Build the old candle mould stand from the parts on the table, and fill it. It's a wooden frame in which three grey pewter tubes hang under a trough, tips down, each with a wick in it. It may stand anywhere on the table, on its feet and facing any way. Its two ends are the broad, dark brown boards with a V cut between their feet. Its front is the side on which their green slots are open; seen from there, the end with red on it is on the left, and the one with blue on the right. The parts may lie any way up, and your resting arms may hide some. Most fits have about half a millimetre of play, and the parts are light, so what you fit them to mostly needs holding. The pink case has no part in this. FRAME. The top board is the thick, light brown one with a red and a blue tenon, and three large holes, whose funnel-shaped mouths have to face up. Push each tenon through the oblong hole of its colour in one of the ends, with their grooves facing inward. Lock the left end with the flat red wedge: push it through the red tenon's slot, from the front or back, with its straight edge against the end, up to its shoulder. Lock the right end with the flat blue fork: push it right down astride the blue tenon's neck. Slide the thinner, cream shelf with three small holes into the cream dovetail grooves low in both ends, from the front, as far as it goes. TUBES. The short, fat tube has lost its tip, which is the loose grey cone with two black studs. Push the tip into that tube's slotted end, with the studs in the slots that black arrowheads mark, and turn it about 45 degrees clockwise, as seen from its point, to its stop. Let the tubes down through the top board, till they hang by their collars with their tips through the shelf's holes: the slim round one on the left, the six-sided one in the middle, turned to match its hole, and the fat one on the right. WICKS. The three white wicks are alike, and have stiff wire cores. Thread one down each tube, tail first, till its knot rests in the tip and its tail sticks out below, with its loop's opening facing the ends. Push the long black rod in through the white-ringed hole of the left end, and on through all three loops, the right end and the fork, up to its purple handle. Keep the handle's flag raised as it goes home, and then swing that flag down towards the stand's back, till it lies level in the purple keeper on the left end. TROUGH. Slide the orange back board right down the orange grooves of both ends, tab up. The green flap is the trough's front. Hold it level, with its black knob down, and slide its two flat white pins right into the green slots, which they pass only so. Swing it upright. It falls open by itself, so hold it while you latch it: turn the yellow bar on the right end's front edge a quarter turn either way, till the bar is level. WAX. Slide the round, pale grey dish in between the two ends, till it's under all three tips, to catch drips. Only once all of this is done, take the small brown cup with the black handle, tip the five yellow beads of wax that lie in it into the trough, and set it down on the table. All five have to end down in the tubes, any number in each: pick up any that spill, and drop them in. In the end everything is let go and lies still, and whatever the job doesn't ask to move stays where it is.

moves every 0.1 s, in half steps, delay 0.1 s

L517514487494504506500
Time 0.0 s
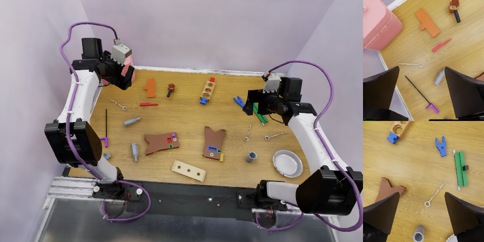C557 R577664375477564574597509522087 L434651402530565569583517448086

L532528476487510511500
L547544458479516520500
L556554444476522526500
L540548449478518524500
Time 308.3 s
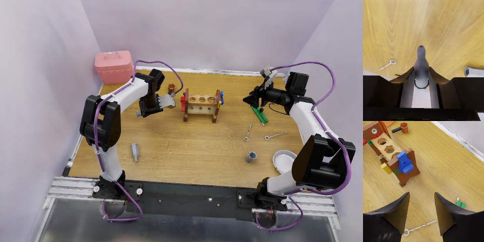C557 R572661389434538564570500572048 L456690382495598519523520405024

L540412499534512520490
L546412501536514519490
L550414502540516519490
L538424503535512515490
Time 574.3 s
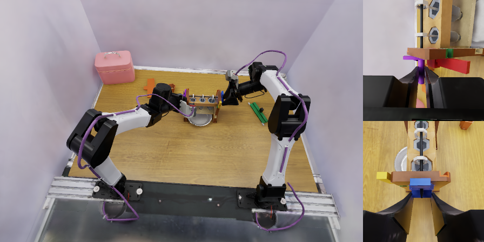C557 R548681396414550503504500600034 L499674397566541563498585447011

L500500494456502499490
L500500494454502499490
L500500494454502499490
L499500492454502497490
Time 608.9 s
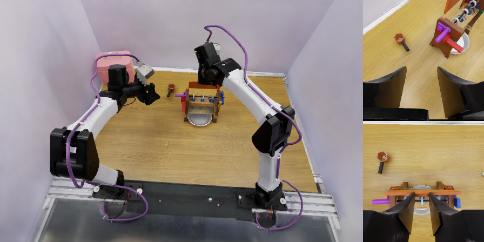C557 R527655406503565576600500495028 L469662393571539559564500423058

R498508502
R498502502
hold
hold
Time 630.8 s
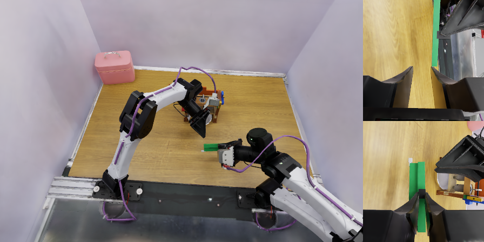C557 R537681334424553538491434574012 L526685350568545443485432428034

R502504502 L515490465486502495500
L516488467486502495500
L512482471488502495500
L508478473488502495500
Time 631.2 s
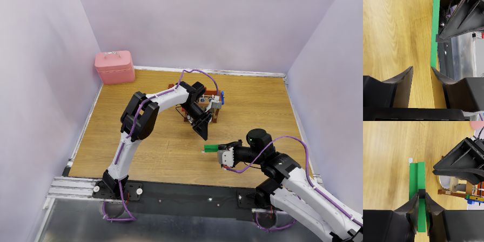C557 R538682334425554538490434575012 L528687348568545442485431429034

L502478474488502495500
L498478476488500495500
L498478474488502495500
L498476476488502495500
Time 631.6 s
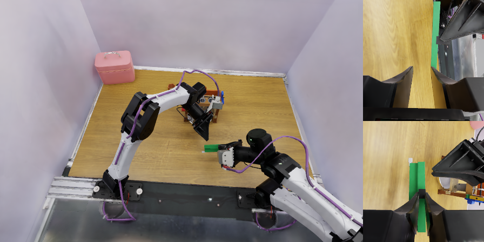C557 R538682334425554538490434575012 L529688348568545442485431429034

L501470480489502493500
L499474484492502495500
L497482488494500498500
L495494492
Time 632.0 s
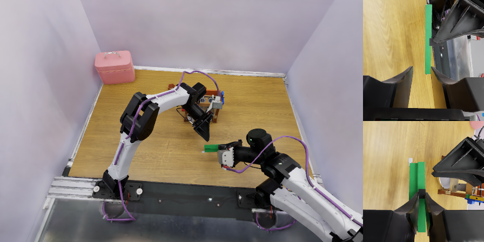C557 R538682334425554538490434575012 L530685346569540440482429432034

L496502494
L498506498
L498506500
L500504502
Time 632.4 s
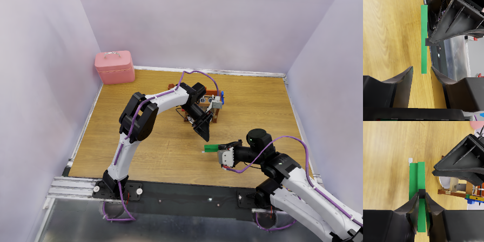C557 R538682334425554538490434575012 L529684345569539440482428433034

L500506502
L500506502
L500504502
L500504502
L500504502
L500504502
L500504502
L500504502
L500504502
L500504502
L500504502
L500504502
L503506490504500502500
L509508479506498502500
L516512473506498500500
L523504480508498497500
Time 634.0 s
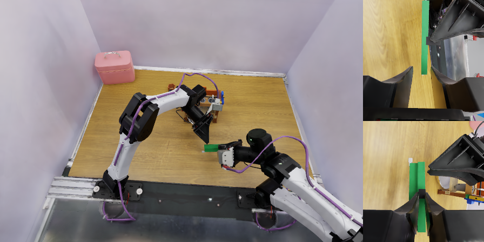C557 R538682334424553538490434574012 L529686342568540439484426434034

L526494496510498493500
L522494504510496493500
L518498503508496495500
L516498499508496495500
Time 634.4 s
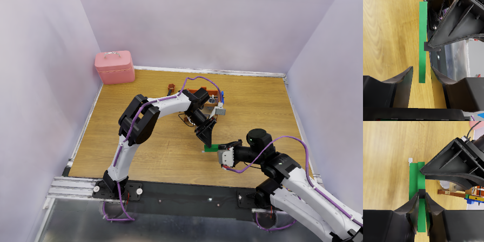C557 R538682334424553538490434574012 L532687339568541439484427433034

L520496497508498495500
L518494499508498493500
L516492501508498493500
L512492503508498493500
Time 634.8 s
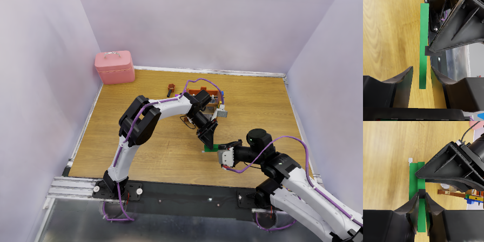C557 R538682334424553538490434574012 L534689337568541439485427433034

L508490505508498495500
L506488506508498495500
L504488506508500495500
L504486506506500494500
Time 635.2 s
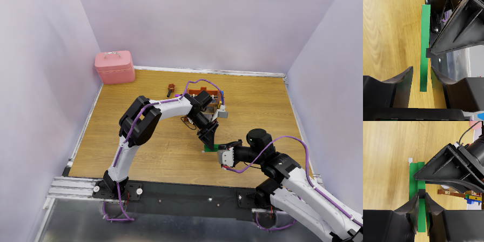C557 R538682334424553538490434574012 L534689337568542440485427433034

L504488506506500494500
L504488506506500496500
L502490506506500496467
L502494504504500498467
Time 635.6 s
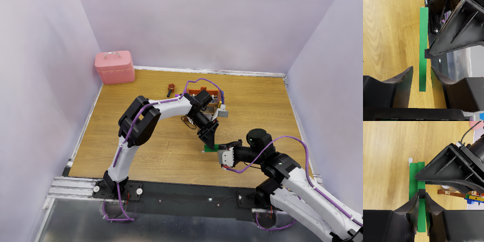C557 R538682334424553538490434574012 L535688337569541441484428432027

L502500502502500498479
L502500502502500498489
L502500502502500498489
L502500502502500498489
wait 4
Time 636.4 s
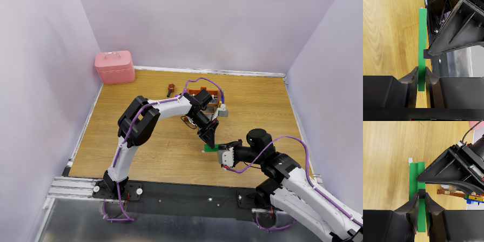C557 R538682334425553538490433574012 L535688338569542441484429431012

R500500498500500502515
R500500498500500502515
R500500498500500502514
hold
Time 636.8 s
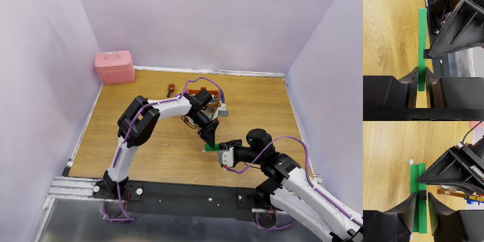C557 R538682334425554538490433574024 L535688338570541442483430430012

L494500496
L494500494
L494500494
L494502494
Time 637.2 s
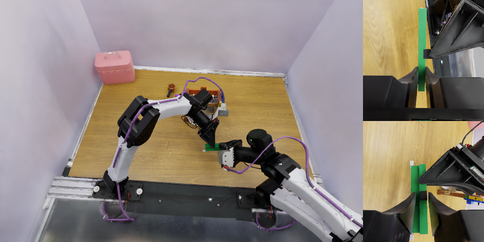C557 R538682334424553538491433574025 L536687338570541442483431430012

L496502496
R512492495 L496502496
R521486492500502498500 L496502498
R531480486 L498502498
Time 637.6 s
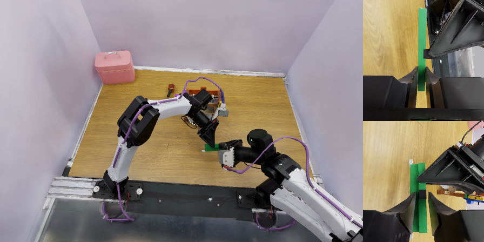C557 R538681334424552539492433574025 L535687338570542442484430431012

R532480478
R532476474498494496500
R530468474500492496500
R521452480496492496500
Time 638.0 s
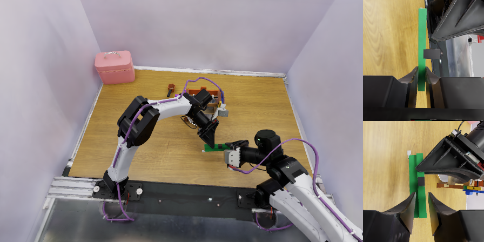C557 R544679333425552542495433574025 L535687338569542441484430431012

R509438487490490497500
R500420498486488497500
R498416506482488497500
R498428506482490497500
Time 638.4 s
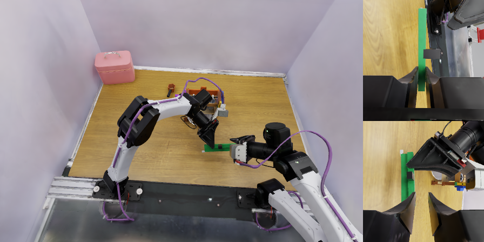C557 R546669334425552540495435576025 L535688338569542441484429431012

R498426506482490499500
R498426506482490501500
R501424508482492501500
R501424514480492503532
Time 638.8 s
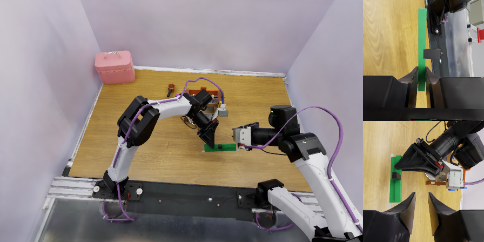C557 R546656339424554536495440580025 L535688338569542441484429431012

R503428516478492504532
R503434514478492506523
R503436518479492508500 L500502502508500499490
R503438518479492510500 L498502504516498501490
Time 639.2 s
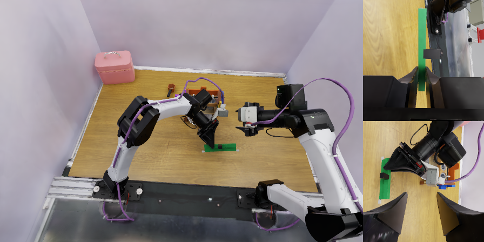C557 R548645346423555532497447585057 L535688338569542441484430431012

R503442514481492509500 L498502504520498501490
R506444524481492513500 L499500508530498500490
R508454529477492514500 L501498510538498497490
R508462529477494514500 L501502512538498497490
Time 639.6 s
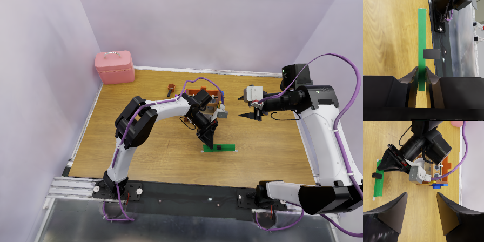C557 R550636355421554528500453588057 L534688338569546445485435426012

R509480537477494516500 L501502514538498499490
R509496537475494518500 L501504520540496499490
R512502549475494520500 L500506522540496499490
R510518555475494520500 L500506522542494499490
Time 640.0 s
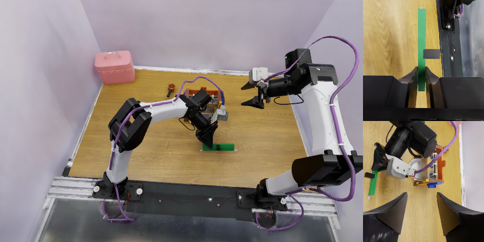C557 R553634365418552524503462592057 L533688338570554453485448416012

R508530552475492518500 L502500524542494499490
R506536548477492518500 L502500526544494499490
R502520526483492515500 L506500524534496498490
R500526522485494515500 L504500526534494498490
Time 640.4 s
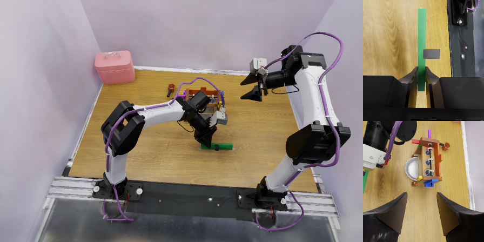C557 R556641378415549519505473596057 L531688339570561464486463408012

R499532520485494515500 L504502528534494498490
R500542532483494517500 L502502526538494499490
R500536526485496515500 L506498524532496498490
R502542524485496513500 L508494525534496496490
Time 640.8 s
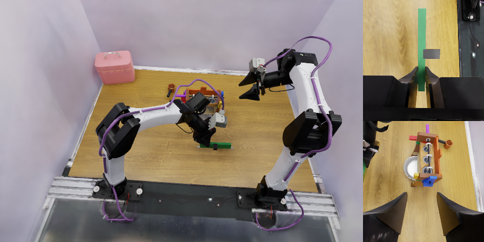C557 R558649384412546515506480598057 L530689341570566473487475404012

R499542520485496515500 L506496528536494495490
R502550526485496515500 L502498528540492497490
R499542520487496515500 L506496526534494498490
R499546518487498515500 L508490529536494495490
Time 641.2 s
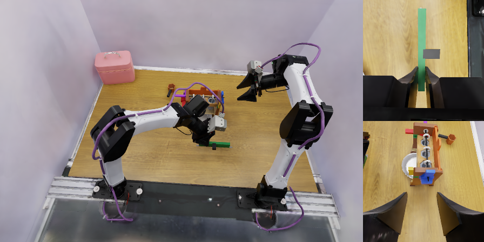C557 R560659389411543511506488599057 L529689341571569482487488402012

R499544518489498515500 L508492533536494495490
R500554524487498517500 L504494532540492497490
R499548520489498515500 L506492528534494496490
R479548518491494513500 L508488531538492495490
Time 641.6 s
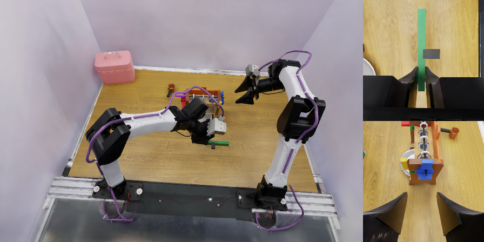C557 R561669393409540508507495600057 L528689343571570492488501401012

R457538513495492512500 L507488536544492495490
R453526510497492512500 L506490534542492495490
R458518503497492510500 L507486536548492494490
R467508494493494509500 L507482542552490492490
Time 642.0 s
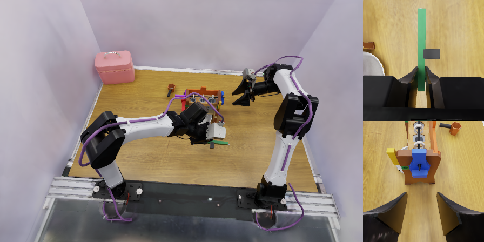C557 R560676396408538507506496600057 L527690344571571502488514402012

R479500490491496509500 L506480548560488492490
R483498489491498509500 L506478550561488489490
R483496487491498509500 L508472552565488489490
R483496487490498507500 L508468554565488489490
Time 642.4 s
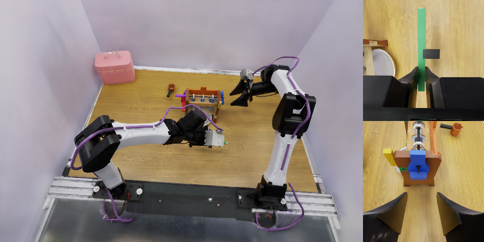C557 R558678397407537506505496600057 L526691346571568519489538408012

R485496487490498507500 L508464554567486487490
R487498487492498505500 L508462552567486487490
R491498491492498503500 L508458552567486485490
R498498494 L508454552567486485490
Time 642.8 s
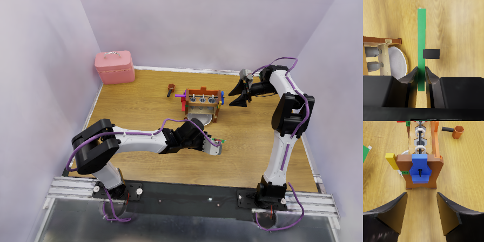C557 R556677396406535504504499600057 L524691349571561536489560421012

L508450552569484483490
R502496502 L508450550569484483490
R502494506 L508454548567484483490
R502494506506500500500 L506462548565484485490
